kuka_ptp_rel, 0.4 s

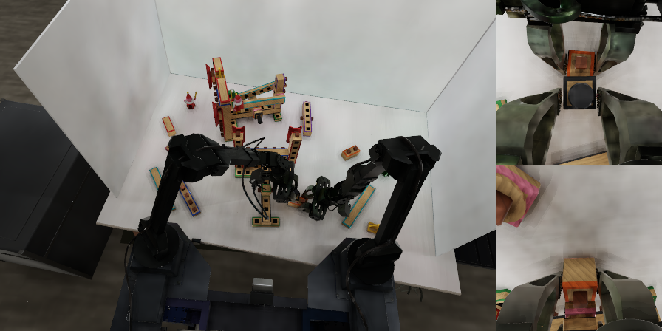R joints 11 19 61 99 28 18, 226 -138 16, 11 49 -86, -97 25 2, 34. L joints -50 26 20 -41 33 -98, 234 -103 63, -9 -43 -90, -98 18 2, 34. Camera -197 31 996, 50 3 -87, 7 -100 1

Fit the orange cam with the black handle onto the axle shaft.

R: PTP_REL {A1 -0.53, A2 0.02, A3 -0.04, A4 -0.72, A5 0.20, A6 0.87}
R: GRIP(55.5)
L: PTP_REL {A1 -0.02, A2 0.13, A3 0.03, A4 -0.15, A5 0.25, A6 -0.07}
L: GRIP(55.1)
